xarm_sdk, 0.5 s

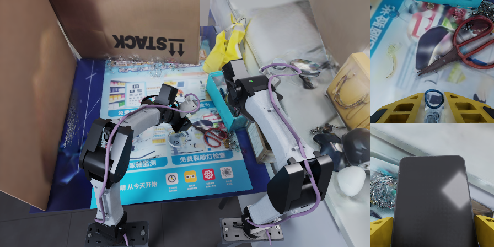R 353 -268 259, 43 -63 -65, -80 -60 6, 76. L 399 -25 81, 28 -57 -77, -88 -47 2, 17. Camera -114 12 837, 56 -3 -83, -4 -100 1
right.set_servo_cartesian([353.0, -268.3, 258.8, 174.8, -49.5, -49.1])
right.set_gripper_position(680)
left.set_servo_cartesian([398.8, -24.6, 80.9, 178.4, -39.6, -61.0])
left.set_gripper_position(154)

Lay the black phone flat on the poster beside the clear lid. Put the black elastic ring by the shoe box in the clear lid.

right.set_servo_cartesian([357.3, -220.4, 249.2, 178.6, -49.8, -39.0])
right.set_gripper_position(308)
left.set_servo_cartesian([371.3, -1.0, 52.1, 178.9, -40.6, -59.4])
left.set_gripper_position(0)
